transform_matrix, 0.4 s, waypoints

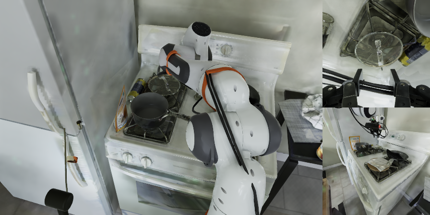R 712 247 203, 36 28 -89, -48 87 8, 47. Camera -232 122 970, 67 14 -73, 20 -98 0
matrix: -0.796 -0.485 0.362 0.712 -0.401 0.871 0.285 0.247 -0.453 0.081 -0.888 0.203; gripper: 0.047

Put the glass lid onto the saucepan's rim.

matrix: -0.758 -0.554 0.345 0.754 -0.504 0.832 0.229 0.291 -0.414 0.000 -0.910 0.168
